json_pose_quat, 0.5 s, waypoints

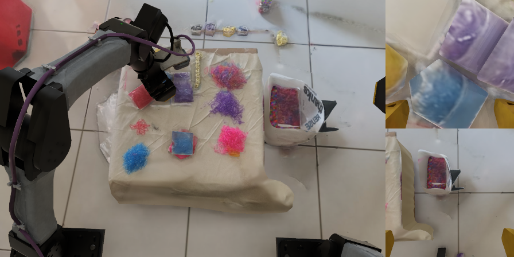R 278 -359 292, 45 -1 -89, -2 -100 0, 93. L 426 97 16, 11 -20 -97, -84 -54 2, 71. Camera 70 -11 716, 31 2 -95, 4 -100 -1
{"right": {"position": [0.278, -0.359, 0.292], "rotation": [0.003, 0.972, -0.009, 0.234], "gripper": 0.093}, "left": {"position": [0.426, 0.097, 0.016], "rotation": [0.063, 0.873, -0.473, 0.097], "gripper": 0.071}}

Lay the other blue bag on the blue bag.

{"left": {"position": [0.427, 0.097, 0.010], "rotation": [0.057, 0.875, -0.470, 0.101], "gripper": 0.072}}
